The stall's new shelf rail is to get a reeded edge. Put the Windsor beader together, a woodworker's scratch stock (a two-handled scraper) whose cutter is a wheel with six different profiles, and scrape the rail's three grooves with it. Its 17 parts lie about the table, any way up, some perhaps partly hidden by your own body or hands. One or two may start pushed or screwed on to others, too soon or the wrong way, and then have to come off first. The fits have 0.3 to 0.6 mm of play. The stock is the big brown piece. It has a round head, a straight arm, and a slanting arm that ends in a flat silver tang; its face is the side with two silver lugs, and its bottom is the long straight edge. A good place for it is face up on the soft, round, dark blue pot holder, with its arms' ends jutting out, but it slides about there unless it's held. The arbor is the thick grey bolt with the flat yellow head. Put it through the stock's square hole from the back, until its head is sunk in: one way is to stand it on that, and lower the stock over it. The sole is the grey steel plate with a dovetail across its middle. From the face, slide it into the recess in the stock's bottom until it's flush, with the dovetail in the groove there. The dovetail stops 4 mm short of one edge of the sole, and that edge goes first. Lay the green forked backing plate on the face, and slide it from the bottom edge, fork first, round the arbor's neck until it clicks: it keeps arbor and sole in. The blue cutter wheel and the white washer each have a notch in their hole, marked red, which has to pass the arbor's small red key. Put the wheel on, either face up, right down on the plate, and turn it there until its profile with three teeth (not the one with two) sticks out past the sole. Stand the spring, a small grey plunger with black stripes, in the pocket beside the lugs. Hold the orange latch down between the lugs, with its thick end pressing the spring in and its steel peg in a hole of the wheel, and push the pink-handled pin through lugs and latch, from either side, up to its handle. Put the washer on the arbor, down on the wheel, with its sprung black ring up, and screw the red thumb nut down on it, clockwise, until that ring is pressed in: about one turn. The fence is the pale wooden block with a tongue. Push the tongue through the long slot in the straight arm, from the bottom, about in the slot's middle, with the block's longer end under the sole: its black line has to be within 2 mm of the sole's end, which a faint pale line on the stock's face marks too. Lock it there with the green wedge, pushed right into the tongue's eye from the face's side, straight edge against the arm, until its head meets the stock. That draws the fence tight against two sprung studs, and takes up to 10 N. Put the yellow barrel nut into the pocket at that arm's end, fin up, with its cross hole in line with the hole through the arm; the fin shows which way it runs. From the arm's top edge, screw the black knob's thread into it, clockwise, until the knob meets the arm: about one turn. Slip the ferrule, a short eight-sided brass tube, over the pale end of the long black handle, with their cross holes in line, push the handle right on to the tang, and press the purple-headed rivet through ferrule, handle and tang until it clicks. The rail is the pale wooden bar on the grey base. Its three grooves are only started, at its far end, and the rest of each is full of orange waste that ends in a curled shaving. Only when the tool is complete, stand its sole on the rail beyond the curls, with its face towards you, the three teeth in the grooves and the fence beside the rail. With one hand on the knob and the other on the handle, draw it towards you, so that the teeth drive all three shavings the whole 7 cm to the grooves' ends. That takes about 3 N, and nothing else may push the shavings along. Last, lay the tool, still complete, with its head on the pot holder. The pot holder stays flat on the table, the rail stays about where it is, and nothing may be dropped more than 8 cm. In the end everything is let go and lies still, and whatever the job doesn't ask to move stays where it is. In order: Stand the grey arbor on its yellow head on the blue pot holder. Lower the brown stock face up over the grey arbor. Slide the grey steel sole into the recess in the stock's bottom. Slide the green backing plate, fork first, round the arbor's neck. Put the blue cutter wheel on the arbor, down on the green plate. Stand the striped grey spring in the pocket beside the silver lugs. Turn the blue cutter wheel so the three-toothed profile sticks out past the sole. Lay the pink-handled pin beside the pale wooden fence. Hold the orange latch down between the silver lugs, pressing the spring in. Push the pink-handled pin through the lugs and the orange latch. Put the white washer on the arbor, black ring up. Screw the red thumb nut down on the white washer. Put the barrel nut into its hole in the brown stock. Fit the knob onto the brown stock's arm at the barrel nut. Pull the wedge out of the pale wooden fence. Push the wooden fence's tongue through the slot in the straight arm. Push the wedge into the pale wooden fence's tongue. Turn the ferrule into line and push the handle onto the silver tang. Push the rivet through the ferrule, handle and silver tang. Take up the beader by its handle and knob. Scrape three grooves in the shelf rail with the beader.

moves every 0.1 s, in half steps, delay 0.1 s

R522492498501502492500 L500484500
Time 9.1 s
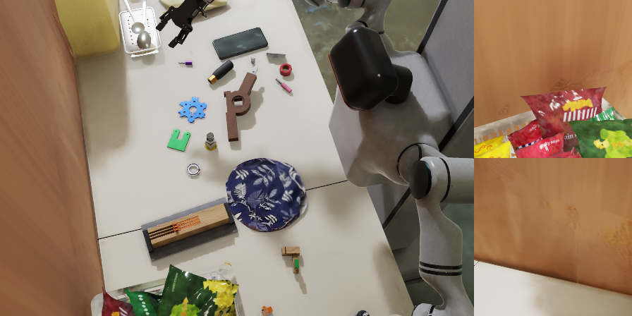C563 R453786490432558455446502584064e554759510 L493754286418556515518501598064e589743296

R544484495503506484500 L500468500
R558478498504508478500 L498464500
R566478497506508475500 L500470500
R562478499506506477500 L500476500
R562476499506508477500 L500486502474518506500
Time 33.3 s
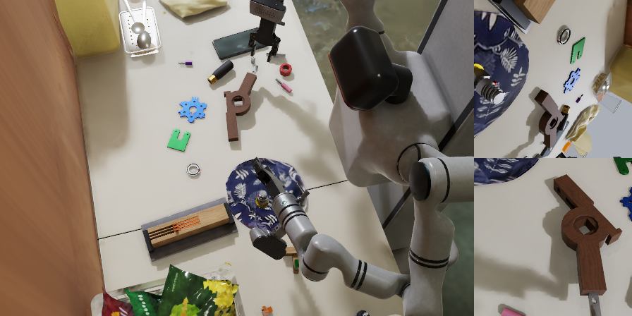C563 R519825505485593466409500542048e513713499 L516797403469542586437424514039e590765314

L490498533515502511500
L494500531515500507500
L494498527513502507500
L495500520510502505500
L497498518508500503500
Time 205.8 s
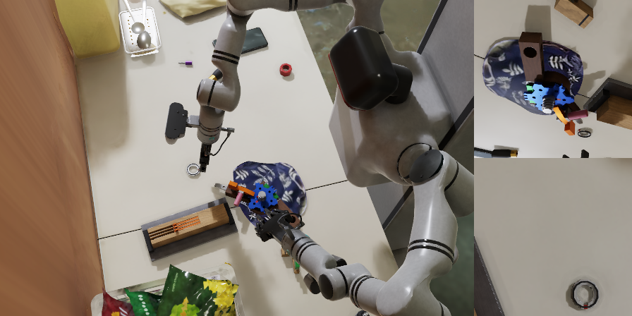C563 R478827419487599502507499600056e504717460 L516803371460564566430525433019e570708294

L500500500534446443500
L500512500518470471500
L500522500504494496500
L502524502
L500512504
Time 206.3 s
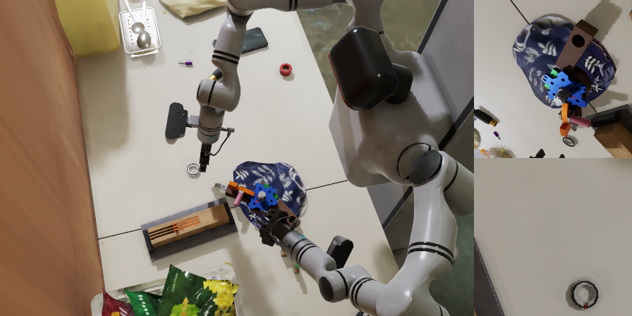C563 R478827419487599502507499600056e504717460 L516806371460564565456549425019e570711293

L500510504e512522495
L500512502e516524493
L504518500
L502516500
L500512502
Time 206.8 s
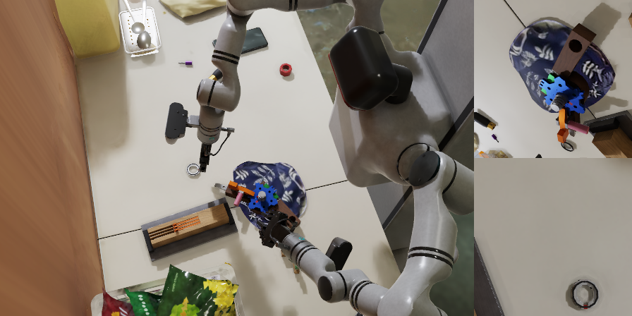C563 R478827419487599502507499600056e504717460 L516810371460564565457549425019e572715293

L500506502
hold
hold
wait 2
R486518501
R472538502
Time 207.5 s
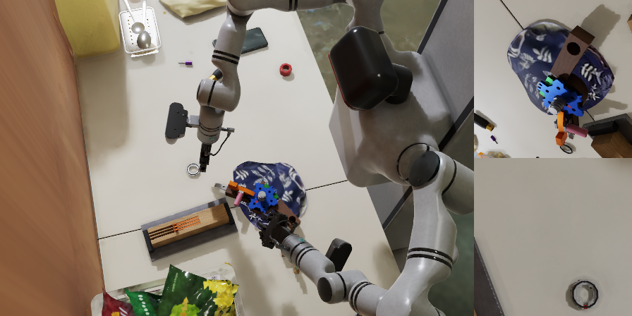C563 R477828420487599502507499600056e504719459 L517811371460564565456549425019e572716293

R470548500
R478544500
R484538497
R492520495
R496518494
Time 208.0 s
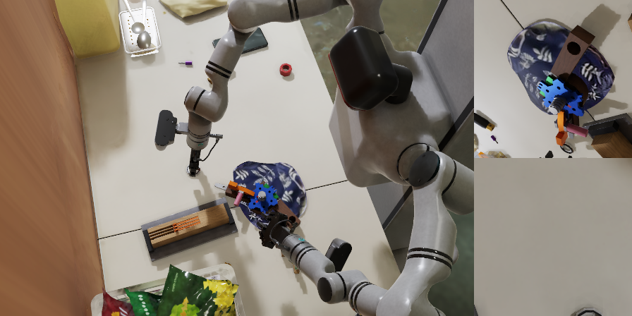C563 R471838420487599502507499600056e506728456 L517811371460564565456549425019e572716293

R494520496
R496520498
R500516496
R500514496
R500514496
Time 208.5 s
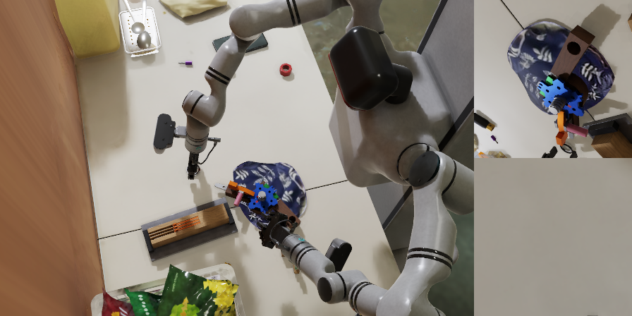C563 R470842420487599502507499600056e507732454 L516811371460564565456549425019e572716293

R498514496
R500512496
R500510496
R500504496
hold
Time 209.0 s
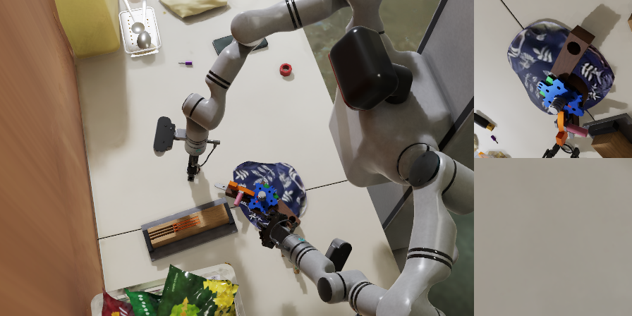C563 R469845420487599502507499600056e508734453 L516811371460564565456549425019e572716293

hold
hold
R500500498498500500460
R500500498498500500460
R498498502500500500460
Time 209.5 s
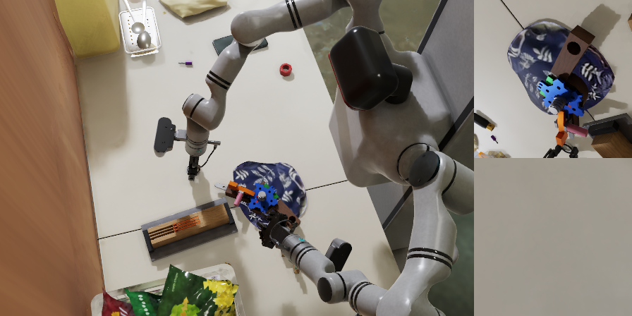C563 R469845420487599501507500600038e508734453 L516811371460564565456549425019e572716293

R498498502500500500463
R498500500500500500463
R498500500500500500463
hold
hold
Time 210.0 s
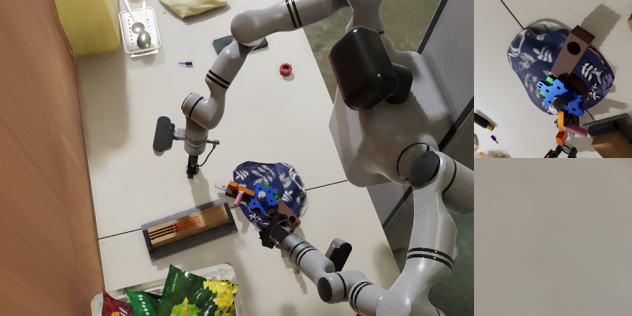C563 R469845420487599502507499600038e508734453 L516811371460564565456549425019e572716293

hold
hold
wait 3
R500482500
R500464500
R492452503
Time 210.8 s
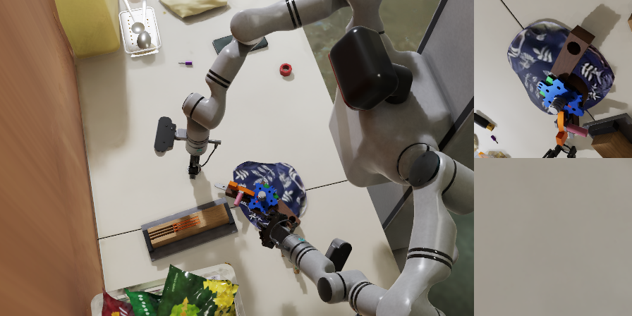C563 R470842420488599501507499600038e507732454 L516811371460564565456549425019e572716293

R490452503
R492472503504460502490
R492490503510420501490
R496498502512410499490
R498498502512412499490
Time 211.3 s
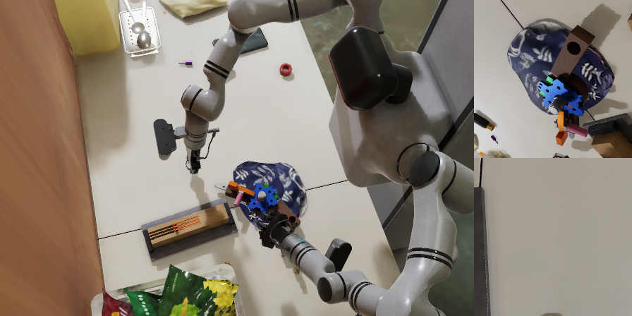C563 R469836420487599501459493591038e506727456 L516811371460564565456549425019e572716293

R498500502512412499490
R498500502512410497490
R498500502512410497490
R502502500512412497490
R502502500512410499490
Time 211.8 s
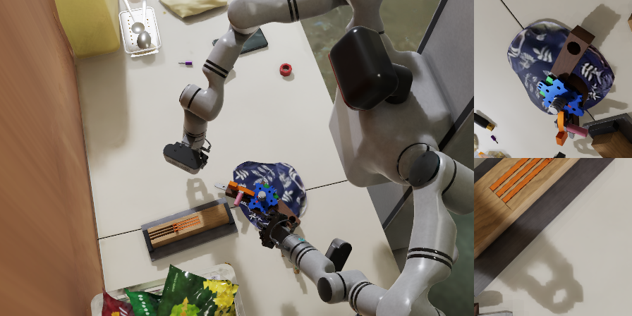C563 R469836419488599502404488526038e506728456 L516811371460564565456549425019e572716293

R500500502512410499490
R498500502512410499490
R496500504510410499490
R496500504512410499490
R496498502512412499490
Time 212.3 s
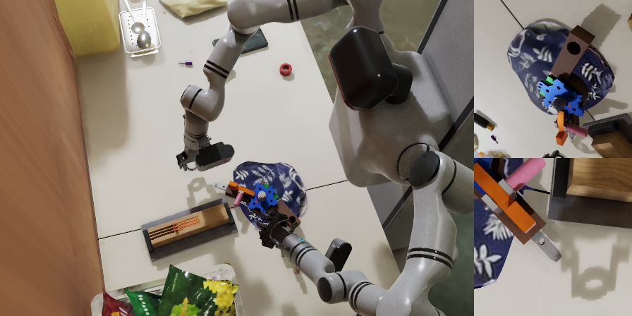C563 R470836420488599502420491441038e506728456 L516811371460564565456549425019e572716293

R510482495506446494490
R523466486499482488490
R534458477499486486490
R546460475499482486490
R548464474499484488490
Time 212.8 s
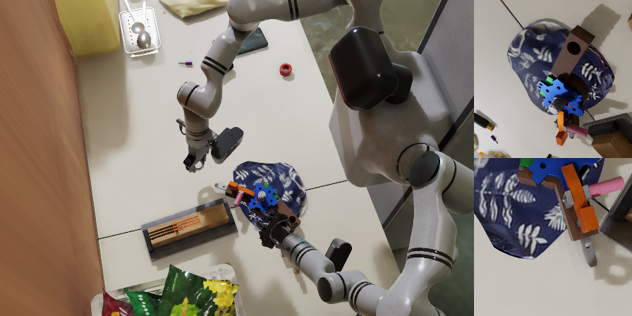C563 R478830415498600500442499419038e505725456 L516811371460564565456549425019e572716293

R548472474499482492490
R554478470499478492490
R558482470497478492490
R558484470498478494490
R560486470498478496490e503478482
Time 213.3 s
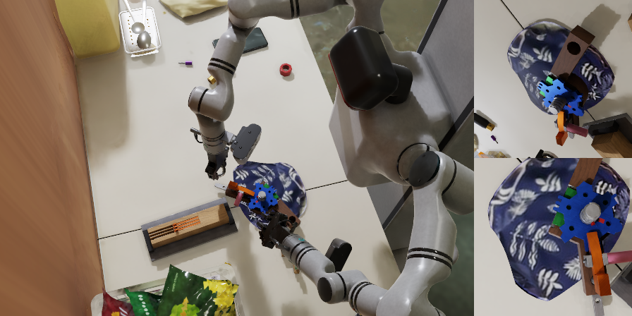C563 R493824408505600500458502409038e505721454 L516811371460564565456549425019e572716293

R560488468498478496490e502480478
R558488468498478494490
R560488466498478494490
R564490467498478494490
R560492470498478496490
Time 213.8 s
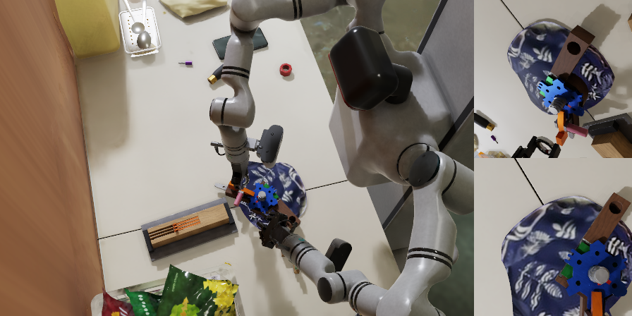C563 R509821400510599499476501403038e506718449 L516811371460564565456549425019e572716293

R552494474498482496490
R542496477498486496490
R525498486498490498490
R517510491500492500490
R514518493
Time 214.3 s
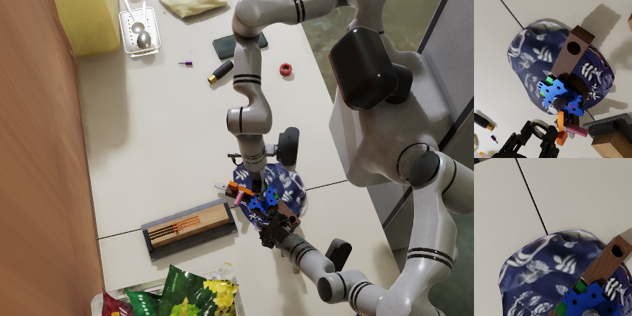C563 R518821395513599499488500401038e507718445 L516811371460564565456549425019e572716293

R512518493500496500490
R506510496
R500512500
R498514502
R498516502
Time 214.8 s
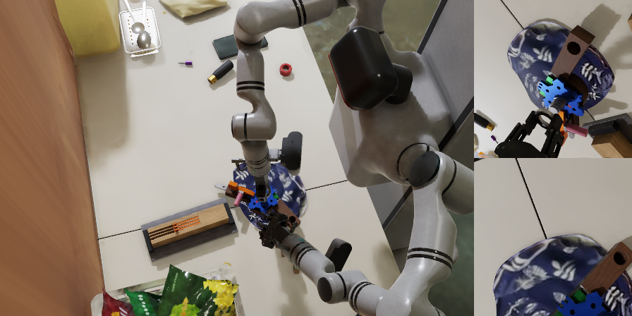C563 R519825395513599499490501401038e508721443 L516811371460564565456549425019e572716293

R500516500
R500516500
R500510500
R498504502
R498502502
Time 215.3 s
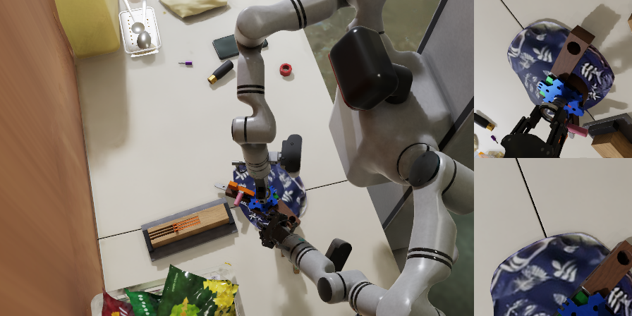C563 R520827394513599499490500401038e509722443 L516811371460564565456549425019e572716293

hold
R496504500
R496506500
R498504500
hold
hold
